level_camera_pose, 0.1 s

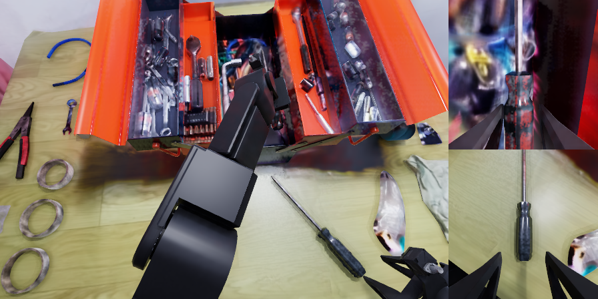R 287 453 -47, -32 86 39, 78 0 63, 51. L 134 486 343, 43 83 35, 87 -48 7, 40. Camera 556, 0 92 40, 100 0 0
R572613238468586539578500563051 L534621336543583535587452507040

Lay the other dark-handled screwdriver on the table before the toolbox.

R572613238468586540578500563052 L534622335543584534588452507040
